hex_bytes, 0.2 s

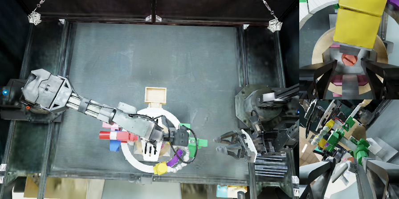R 241 840 68, -100 1 7, 5 78 62, 45. L 4 828 85, 9 100 -1, -8 0 -100, 44. Camera 1008, 0 96 27, 100 0 0

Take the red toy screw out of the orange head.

8008008008008008003E78038028248008008003F9
